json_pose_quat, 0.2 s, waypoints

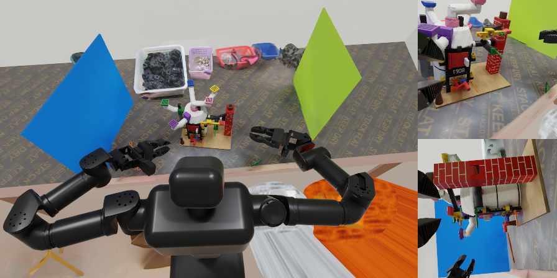R 409 -253 205, 37 92 -13, -92 38 8, 26. L 346 158 220, 53 -67 -52, -50 25 -83, 27. Camera -167 -34 1178, 49 0 -87, -3 -100 -1
{"right": {"position": [0.409, -0.253, 0.205], "rotation": [0.530, -0.397, 0.640, 0.391], "gripper": 0.026}, "left": {"position": [0.346, 0.158, 0.220], "rotation": [0.103, -0.385, 0.782, -0.479], "gripper": 0.027}}

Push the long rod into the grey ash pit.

{"right": {"position": [0.409, -0.253, 0.204], "rotation": [0.530, -0.396, 0.640, 0.390], "gripper": 0.027}, "left": {"position": [0.358, 0.218, 0.198], "rotation": [0.082, -0.349, 0.856, -0.373], "gripper": 0.026}}
